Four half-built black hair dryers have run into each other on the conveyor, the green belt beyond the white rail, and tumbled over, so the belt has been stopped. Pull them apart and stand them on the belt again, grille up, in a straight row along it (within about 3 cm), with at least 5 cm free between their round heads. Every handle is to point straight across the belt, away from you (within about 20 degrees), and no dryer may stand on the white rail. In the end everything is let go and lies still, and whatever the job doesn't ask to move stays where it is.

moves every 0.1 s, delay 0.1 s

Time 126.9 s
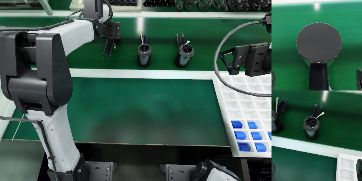C562 R569573318485561578598500519098 L464611389505565576600501494097

L502498501
hold
hold
hold
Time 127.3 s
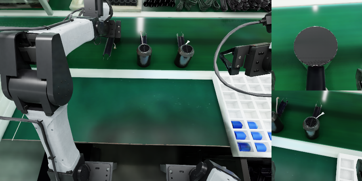C562 R569573318485561578598500519098 L465611389506564576600500493097

hold
L500508507
L501516515500500500500
L502527523
L503533527500501500500
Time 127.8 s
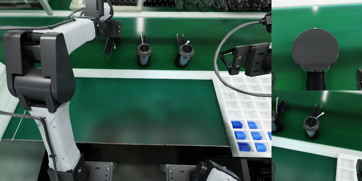C562 R569573318485561578598500519098 L465615393506565576600500493097

L502521519
L502514516
L501507519503501500500
L501505520504500500500
